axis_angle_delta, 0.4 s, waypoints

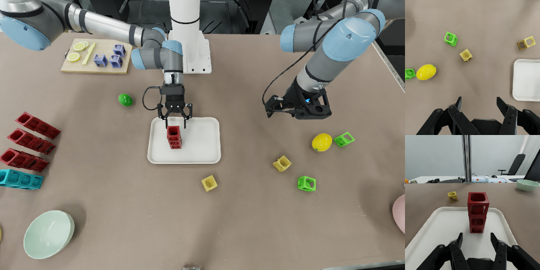R 477 -54 57, 78 -2 -62, -2 -100 1, 72. L 503 335 181, 0 0 -100, -1 -100 0, 88. Camera 804 10 700, -41 7 -91, 5 100 5

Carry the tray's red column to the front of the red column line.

right position: 3.8 -0.3 -3.4; rotation: -0.01 -0.96 0.28 4.0; gripper: 7.2
left position: 0.0 0.0 0.0
